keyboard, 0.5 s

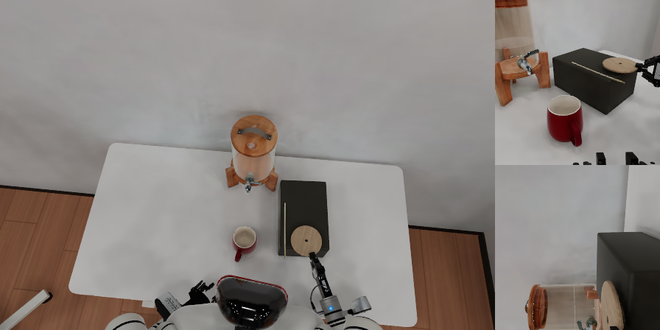R 210 1230 275, -28 3 96, 1 100 -2, 6. L -106 1204 162, 62 51 59, 69 0 -72, 28. Camera 1361, 0 90 44, 100 0 0

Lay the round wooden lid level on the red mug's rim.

R> a60 r16 s14 q6 x6
